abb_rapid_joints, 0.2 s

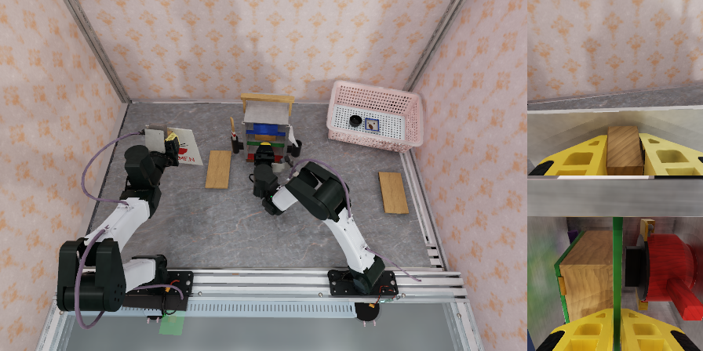R joints 47 134 62 73 52 89, 444 -14 104, 100 -7 1, 1 0 -100, 4. L joints 3 67 30 29 7 1, 386 281 230, 98 -13 -15, -13 -99 0, 18. Camera -165 -1 939, 50 -1 -86, 0 -100 1
T_ROB_R: MoveAbsJ [47.2,133.5,62.2,73.4,51.6,88.6], vmax, fine, tool0;
T_ROB_R: g_MoveTo 3.8;
T_ROB_L: MoveAbsJ [3.4,66.7,29.9,28.7,7.0,0.7], vmax, fine, tool0;
T_ROB_L: g_MoveTo 17.9;

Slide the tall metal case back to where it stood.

T_ROB_R: MoveAbsJ [47.7,133.3,62.5,72.0,52.1,89.1], vmax, fine, tool0;
T_ROB_R: g_MoveTo 0.0;
T_ROB_L: g_MoveTo 0.0;
